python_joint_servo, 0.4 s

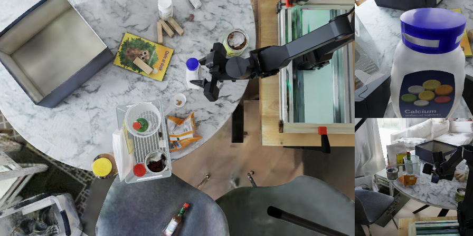R joints 18 91 40 18 19 26, 416 75 103, 86 -6 -51, -20 -95 -22, 62. Camera 471 292 944, 0 -8 -100, -100 -2 0
arm.servo_j([0.308, 1.584, 0.698, 0.311, 0.325, 0.461])
arm.gripper.move(0.062)

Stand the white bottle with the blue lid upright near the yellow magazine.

arm.servo_j([0.321, 1.733, 0.618, 0.730, 0.435, 0.172])
arm.gripper.move(0.021)
